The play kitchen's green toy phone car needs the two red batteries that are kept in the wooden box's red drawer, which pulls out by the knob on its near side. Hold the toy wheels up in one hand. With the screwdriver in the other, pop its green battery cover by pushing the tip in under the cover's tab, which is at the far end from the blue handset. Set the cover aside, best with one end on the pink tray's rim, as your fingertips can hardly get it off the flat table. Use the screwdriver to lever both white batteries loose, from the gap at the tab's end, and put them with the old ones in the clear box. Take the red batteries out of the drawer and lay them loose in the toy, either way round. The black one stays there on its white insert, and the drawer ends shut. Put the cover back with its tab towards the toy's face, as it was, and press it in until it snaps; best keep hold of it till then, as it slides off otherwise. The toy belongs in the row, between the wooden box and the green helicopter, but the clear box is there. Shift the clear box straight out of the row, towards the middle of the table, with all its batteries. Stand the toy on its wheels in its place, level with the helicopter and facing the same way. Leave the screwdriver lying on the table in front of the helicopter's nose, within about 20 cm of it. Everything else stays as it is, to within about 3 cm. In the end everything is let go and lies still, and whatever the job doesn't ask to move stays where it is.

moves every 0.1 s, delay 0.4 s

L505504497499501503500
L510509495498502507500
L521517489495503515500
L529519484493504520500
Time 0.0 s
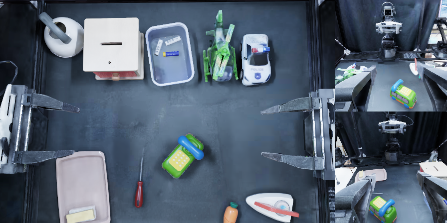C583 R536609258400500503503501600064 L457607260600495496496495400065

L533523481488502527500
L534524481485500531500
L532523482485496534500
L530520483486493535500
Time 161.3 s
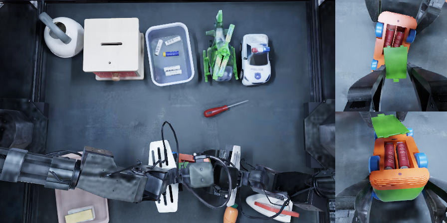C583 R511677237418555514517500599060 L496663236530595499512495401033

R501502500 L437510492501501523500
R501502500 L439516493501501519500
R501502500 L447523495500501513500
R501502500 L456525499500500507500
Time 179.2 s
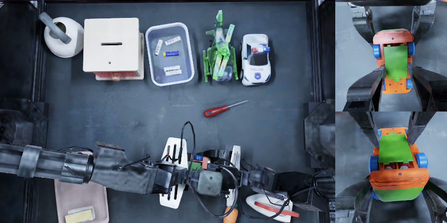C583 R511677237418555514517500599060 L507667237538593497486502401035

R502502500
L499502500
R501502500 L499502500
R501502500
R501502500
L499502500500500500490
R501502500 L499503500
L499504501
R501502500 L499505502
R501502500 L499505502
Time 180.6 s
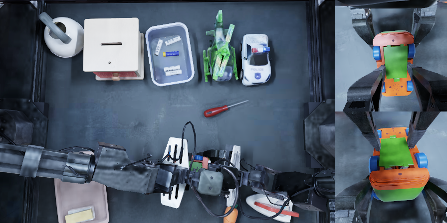C583 R511677237418555514517500599060 L507668237538592496486502401034

L499507504
R501502500 L498507504
R501502500 L499507505
R502502499 L499507504
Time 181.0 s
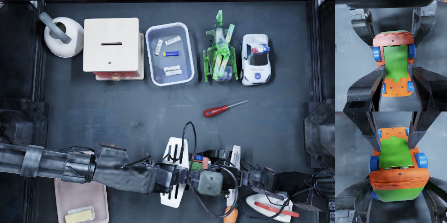C583 R511677237418555514517500599060 L508668238539592497484503401034

L498507505
R501502500 L498507505
R502502500 L498507504
R501502500 L498507504
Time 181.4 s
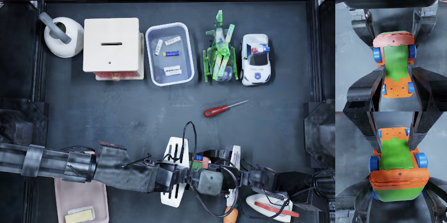C583 R511677237418555514517500599060 L508669238539592496485502401034

R501502500 L498507504
R501502500 L498507504
L498507504
R501502500 L499505504
R501502499 L499503503
R501502500 L500501502
L501499501
R501502500 L501499502
L500500502
L501500502
R501502499 L500500502
R501502500
R501502500
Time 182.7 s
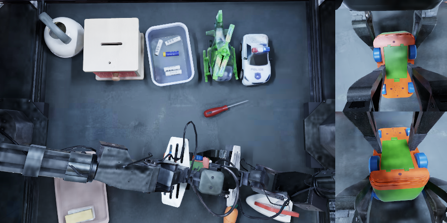C583 R511677237418555514517500599060 L508669238538592496485502401034

R501502500
hold
R501502499
R501502500
R502502500
hold
R501502500
R501502500
L501500501500499500514
R501502500 L501500501500499500509
R501502499 L500500501500500501505
R501502500
R501502500
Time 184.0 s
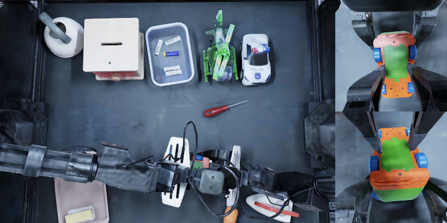C583 R511677237418555514517500599060 L508669238538592496486502401037

R501502500 L500500498
L497491499
R501502500 L494481499
R501502500 L491472508
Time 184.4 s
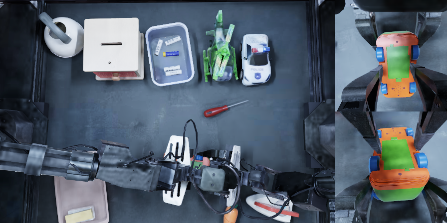C583 R511677237418555514517500599060 L508669239537593497487502401043

L489464516500499499500
R502502500 L488470536500496500500
R502502500 L486482552499494502500
R501493499 L485489566498490506500
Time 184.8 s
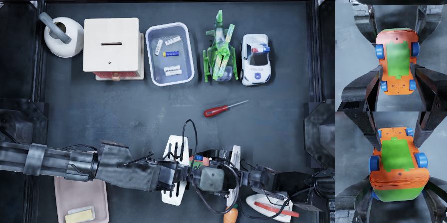C583 R511677237418555514517500599060 L506667239535593497486502401043

R500484498499501500490 L484492572498487508500
R498476494495503501490 L484491573498486508500
R495468490490504503490 L486489571498486508500
R491464483478507506490 L488491565499489506500
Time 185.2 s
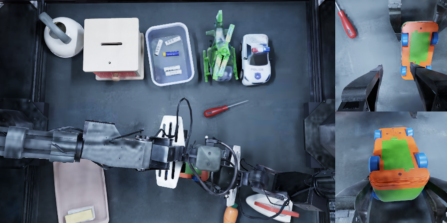C583 R512677237418556515517500598060 L502661256532595499493502400043

R488462479469510509490 L489495559499492505500
R487462478464513510490 L494504542499496503500
R485461477462513510490 L498512529
R484461476461513511490 L503516513
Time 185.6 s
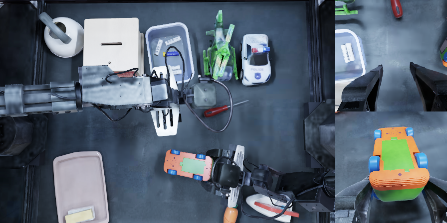C583 R512672236420559513524511596060 L497659283522598503510500401043

R483460476461513511490 L506517502
R483461476462513512490 L505511497
R483461474462513512490 L503504496
R484463473462513513490 L501501495
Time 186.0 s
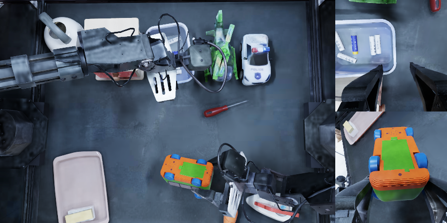C583 R510664229417555502539556573060 L495663297518598503515500401043

R484464473462513513490 L500500495
R485469474462513513490 L500500495
R485471475461513513490 L500500495
R486474477461514514490 L500500496
